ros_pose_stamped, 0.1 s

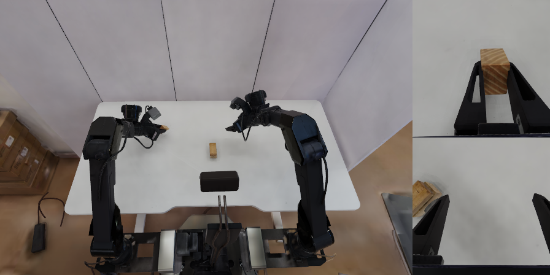R 477 -118 117, 43 48 -76, 71 -70 -4, 88. L 497 206 60, 46 -61 -65, -79 -61 0, 24. Camera -133 28 919, 56 -2 -83, -3 -100 0
right_pose: {position: {x: 0.4767, y: -0.1179, z: 0.1166}, orientation: {x: -0.867, y: -0.358, z: -0.313, w: 0.150}}
right_gripper: {position: 0.0878}
left_pose: {position: {x: 0.4966, y: 0.2059, z: 0.0595}, orientation: {x: 0.814, y: -0.401, z: 0.376, w: 0.187}}
left_gripper: {position: 0.0236}

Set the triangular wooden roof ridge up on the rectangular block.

right_pose: {position: {x: 0.4767, y: -0.1178, z: 0.1165}, orientation: {x: -0.867, y: -0.358, z: -0.313, w: 0.150}}
right_gripper: {position: 0.0885}
left_pose: {position: {x: 0.4692, y: 0.1796, z: 0.0667}, orientation: {x: 0.842, y: -0.339, z: 0.389, w: 0.159}}
left_gripper: {position: 0.0000}
